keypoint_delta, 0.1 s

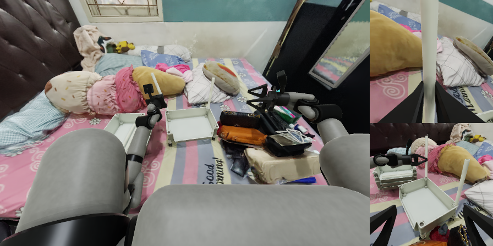R 291 316 466, -91 15 38, 39 1 92, 89. L -137 407 608, 15 9 99, 95 -29 -12, 14. Base. Camera 644, 0 72 69, 100 0 0

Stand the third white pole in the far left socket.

R500500500500501500500500500 L500500500488504502515496498 B500500500
